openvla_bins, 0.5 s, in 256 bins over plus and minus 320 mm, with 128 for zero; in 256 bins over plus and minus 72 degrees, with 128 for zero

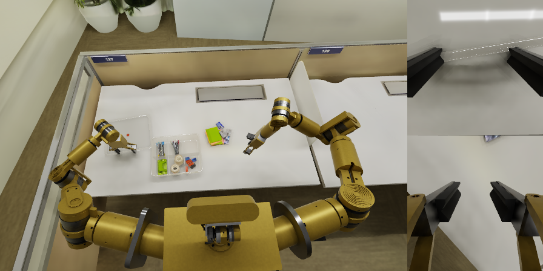R 241 69 1212, -14 33 93, 53 -77 36, 43. L -473 104 1377, 1 40 91, 100 -5 1, 87. Camera 1266, -1 -47 -89

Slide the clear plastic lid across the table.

128 128 128 128 128 128 126 127 137 123 128 128 128 242
